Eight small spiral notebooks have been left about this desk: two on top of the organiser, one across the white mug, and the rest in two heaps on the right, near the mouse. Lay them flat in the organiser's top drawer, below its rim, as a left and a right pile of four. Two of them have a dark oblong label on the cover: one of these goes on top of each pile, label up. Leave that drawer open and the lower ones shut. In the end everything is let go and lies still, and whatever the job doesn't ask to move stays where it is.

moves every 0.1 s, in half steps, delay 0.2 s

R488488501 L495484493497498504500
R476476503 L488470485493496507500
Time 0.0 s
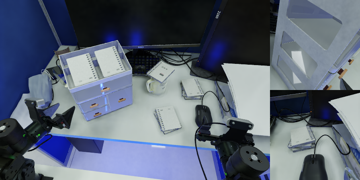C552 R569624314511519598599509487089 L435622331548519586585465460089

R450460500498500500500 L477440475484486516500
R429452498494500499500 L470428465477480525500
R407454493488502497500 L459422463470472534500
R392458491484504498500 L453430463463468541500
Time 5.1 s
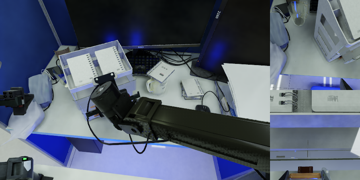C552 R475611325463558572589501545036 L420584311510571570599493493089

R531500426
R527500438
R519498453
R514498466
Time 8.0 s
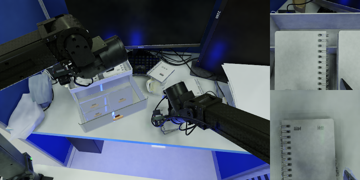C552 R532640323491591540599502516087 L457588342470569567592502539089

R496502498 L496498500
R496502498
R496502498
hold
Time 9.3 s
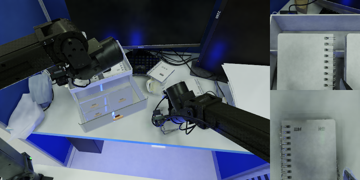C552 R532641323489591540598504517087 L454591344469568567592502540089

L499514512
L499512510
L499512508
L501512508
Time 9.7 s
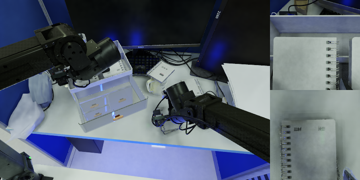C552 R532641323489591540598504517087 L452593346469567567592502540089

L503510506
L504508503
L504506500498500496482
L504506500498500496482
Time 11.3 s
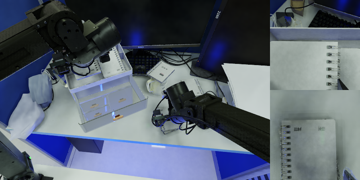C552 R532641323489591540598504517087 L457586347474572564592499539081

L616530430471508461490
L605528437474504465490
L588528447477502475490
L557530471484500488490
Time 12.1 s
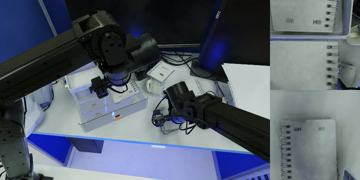C552 R532641323489591540598504517087 L487597330498590544591483538081

hold
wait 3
L500528500498500502490
L498554500497500504490
L500562502
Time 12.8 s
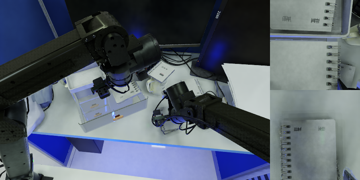C552 R532641323489591540598504517087 L488598331498590544591483539081

L502554504500498498490
L504534503
L502520504
L500512502
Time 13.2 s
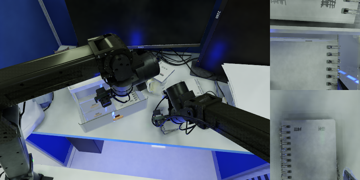C552 R532641323489591540598504517087 L487610330495591541591487540081

L500510500
L500510500
L500510500
L500506500
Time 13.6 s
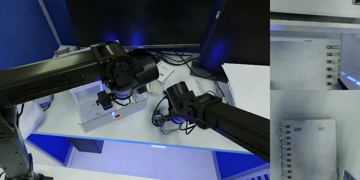C552 R532641323489591540598504517087 L487614331495591542591486540081

L500502500
L500500500500502500514
L500500500500502500508
L498500500500500500506
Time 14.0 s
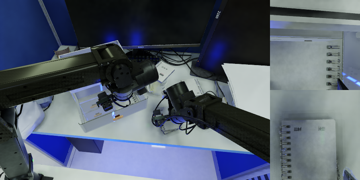C552 R532641323489591540598504517087 L487615331496591542590486540082

hold
hold
hold
L500484500
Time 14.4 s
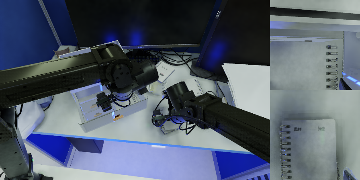C552 R532641323489591540598504517087 L487615331496591542591486540088

L500470500
L496452498
L489448495500502504500
L464458486503506508500
L445470480505508509500
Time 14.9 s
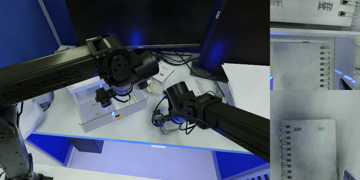C552 R532641323489591540598504517087 L488608331498590543590484540088

L414470474512512513500
L394468470518514514500
L383462468524518515500
L383458468528520517500
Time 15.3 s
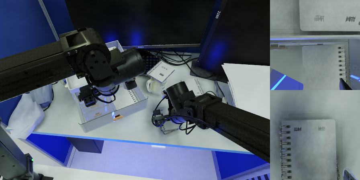C552 R532641323489591540598504517087 L475602327496589546593487534088

L381456468528522519500
L377458468527522521500
L375462469526524519500
L375462469526524517500
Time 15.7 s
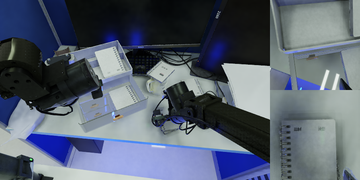C552 R532641323489591540598504517087 L452594320497580560597489520088

L390464471517526508500
L400470476508530503500
L429480480502524502500
L456488483498518504500
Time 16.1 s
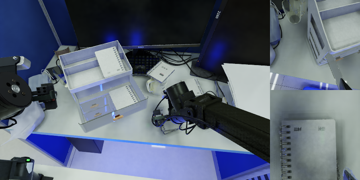C552 R532641323489591540598504517087 L430586314505571570599490503088

L483496492497510506500
L494498497498504504500
hold
hold
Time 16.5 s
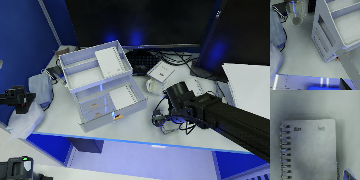C552 R532641323489591540598504517087 L421583312512571570599490494088

hold
hold
hold
hold
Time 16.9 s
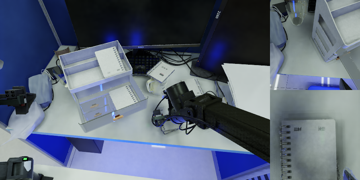C552 R532641323489591540598504517087 L421584312511571569599491493088

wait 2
R500484500
R500466500
R502436504502498500500
R507418505502496500500
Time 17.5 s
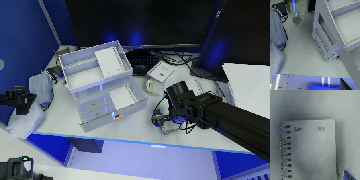C552 R532639323489591539598504517087 L421584312511571569599491493088

R501408522506494501500
R494406535508492501500
R469400544513488505500
R447398545515486504500
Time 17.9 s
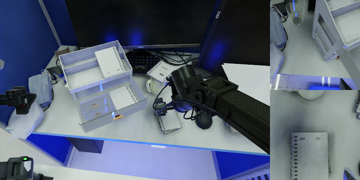C552 R532623327488589544598504519087 L421584312511571569599491493088

R422402542517484506500
R412408541519484506500
R398426538519486506500
R388440538521488506500
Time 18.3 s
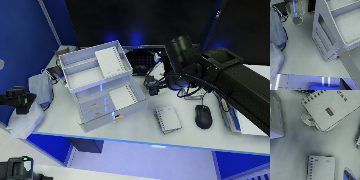C552 R520603337480583552595505529087 L421584312511571569599491493088

R377454533521488506500
R373456533521490508500
R379462529519492508500
R390466527517494506500
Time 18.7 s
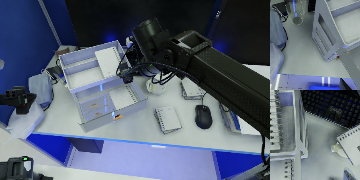C552 R498593344471575560592503540087 L421584312511571569599491493088

R420472520511498505500
R443478515508500503500
R475488507
R494494501
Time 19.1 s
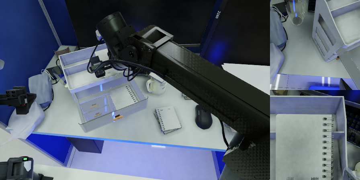C552 R478589348466569564589502545087 L421584312511571569599491493088

R502494502
R502494502
R502494502
R502494500
R502496500
hold
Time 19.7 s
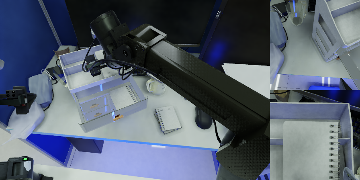C552 R476588349466568565589502545087 L421584312511571569599491493088

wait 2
R499506506
R498512514498502502500
R496516519
R494520519498504502500
R490518519
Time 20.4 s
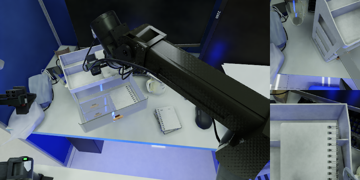C552 R476589350467568565590502544087 L421584312511571569599491493088

R488518522
R490516521
R490512517
R491506511
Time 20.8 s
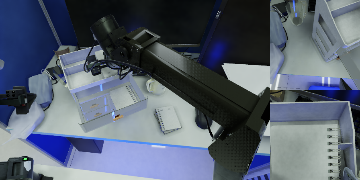C552 R475593353468569565591502542087 L421584312511571569599491493088

R493504507
R495502505500496502483
R495500505500498502483
R496502502500498500490
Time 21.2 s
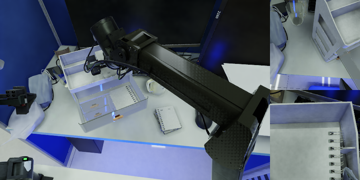C552 R474594355468568566591503542084 L421584312511571569599491493088

R496502502500498500490
R498502502500498500490
R497486504
R495468507
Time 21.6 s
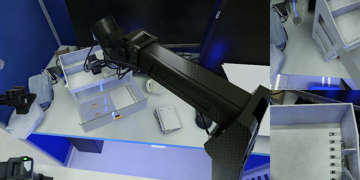C552 R474594355468568566591503542081 L421584312511571569599491493088

R497452504
R498446502498500498490
R498470480492498497490
R497498460488498497490
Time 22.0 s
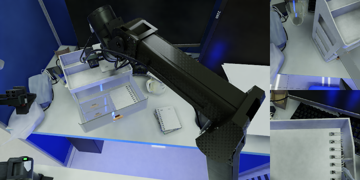C552 R472587357466567566590504542081 L421584312511571569599491493088

R487522425477496497490
R482528401469496498490
R481526373460496499490
R481524361453496498490
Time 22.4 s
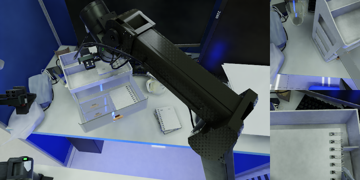C552 R471587348467574558590506544081 L421584312511571569599491493088

R483522373457498497490
R487528391465500496490
R490534433477500497490
R491530463488500497490
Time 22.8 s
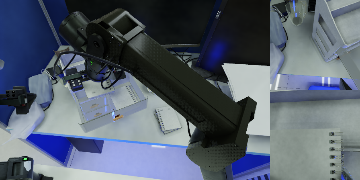C552 R466590325466587537588516544081 L421584312511571569599491493088

R497508488
R499504490
R501504490
R501504490
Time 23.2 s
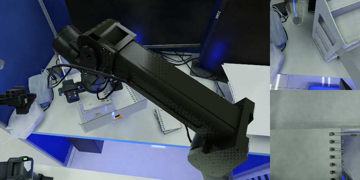C552 R465594319467589532589517543081 L421584312511571569599491493088

R501504490
R501504490
R501504490
R501504490
R501504492
R501504494
hold
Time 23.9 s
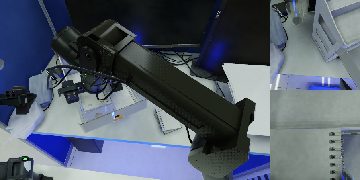C552 R464594318467589531589518543081 L421584312511571569599491493088

R501494512
R501494512
R501496510
R499498506
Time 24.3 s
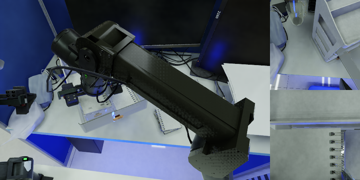C552 R464595316467590528588519543081 L421584312511571569599491493088

R498498504
hold
hold
R500526500
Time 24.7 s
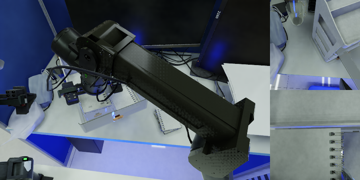C552 R464594317467590529589518543081 L421584312511571569599491493088

R500554500
R500560500
R496550502
R494532503503502506490
R496524502
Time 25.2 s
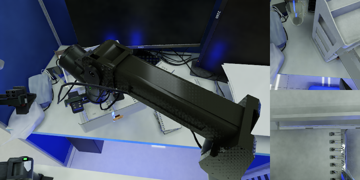C552 R465605317469591528589517542081 L421584312511571569599491493088

R498516502
R498512500
R498506500
R500502500
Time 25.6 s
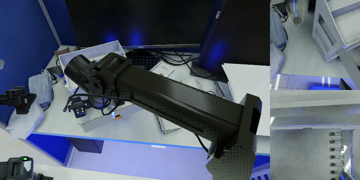C552 R465611317468590529589518542081 L421584312511571569599491493088

R500498500500500502514
R500496500500500502508
R502498498500500500506
hold
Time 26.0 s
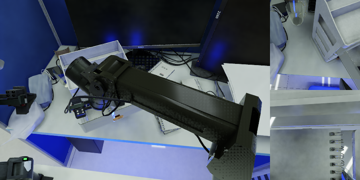C552 R465612317468590530589518542084 L421584312511571569599491493088

R502498498
hold
R502482498
R502464498
R507448495
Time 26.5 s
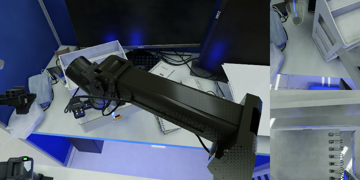C552 R465611317468590530589518542087 L421584312511571569599491493088

R519448492
R554454479497504494500
R583460472499506492500
R613472464501510492500
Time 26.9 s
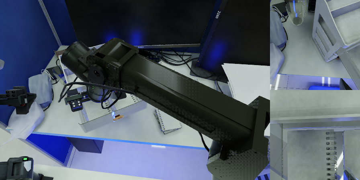C552 R467600316467589530589519542087 L421584312511571569599491493088

R624486461501512492500
R617520470501512492500
R605544481501512492500
R595574505501512492500
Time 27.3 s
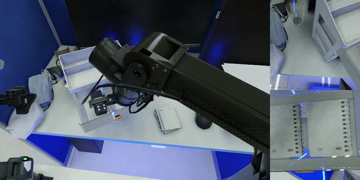C552 R488595309472590533592515537087 L421584312511571569599491493088

R591590523503514494500
R587600538505512493500
R582600545505510493500
R582598547505510495500
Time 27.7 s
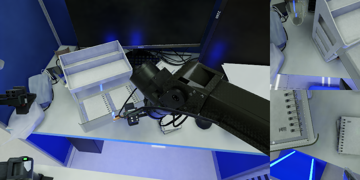C552 R509610310482592535596509527087 L421584312511571569599491493088

R582596545506508497500
R568586542504504498500
R551576540504500500500
R522556532
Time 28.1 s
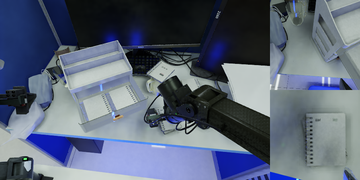C552 R527630317489592538598504518087 L421584312511571569599491493088

R503540524502498502500
R494520515
R497510506
R498504502
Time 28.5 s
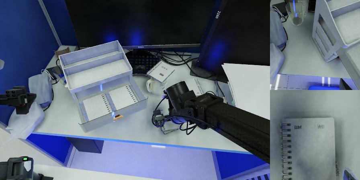C552 R532640322490591539599504517087 L421584312511571569599491493088

R498506500
R498506498
R498506498
R498504500
hold
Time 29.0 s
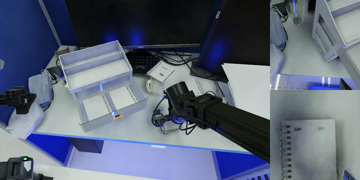C552 R532641323490591540598504517087 L421584312511571569599491493088

hold
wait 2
R501508506
R502516514500498500500
R502520514
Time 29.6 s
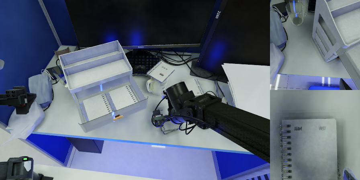C552 R532641323489591539598504517087 L421584312511571569599491493088

R501520512
R499522512
R497526512
R497524510
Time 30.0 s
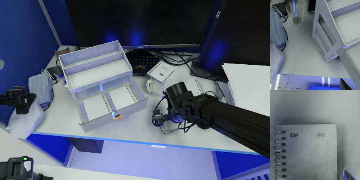C552 R532645325489591539598504518087 L421584312511571569599491493088

R499518508
R499510506
R500508502
R500504500500500498483
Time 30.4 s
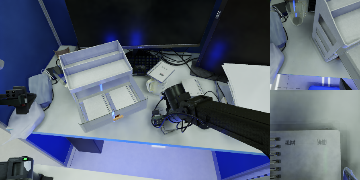C552 R532649327489591539598504518087 L421584312511571569599491493088

R500502498500500498483
R500502498500500500490
R500502498500500500490
R500502498500500500490
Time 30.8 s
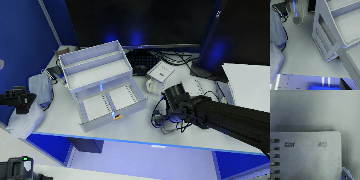C552 R532649328489591539598504518081 L421584312511571569599491493088

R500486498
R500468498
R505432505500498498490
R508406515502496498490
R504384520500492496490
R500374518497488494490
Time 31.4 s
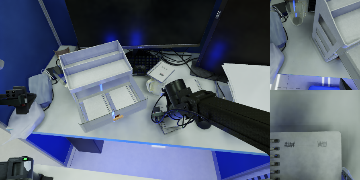C552 R532641329489591540598503519081 L421584312511571569599491493088

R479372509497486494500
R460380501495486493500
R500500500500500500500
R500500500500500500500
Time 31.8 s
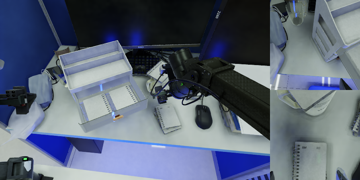C552 R529615334488590542596501526070 L421584312511571569599491493088

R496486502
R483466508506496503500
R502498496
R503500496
